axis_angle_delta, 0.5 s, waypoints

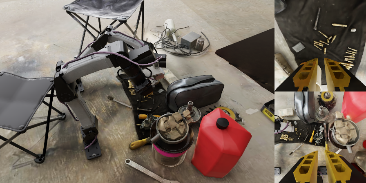R 276 -270 302, 46 1 -89, 2 -100 0, 16. L 404 9 48, 2 -8 -100, -99 12 -3, 16. Camera 2 -897 967, 24 67 -70, 94 -34 0

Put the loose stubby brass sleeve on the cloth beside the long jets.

right gripper: 1.6
left position: -0.6 0.1 -0.3; rotation: 0.47 0.81 -0.34 2.3; gripper: 1.5
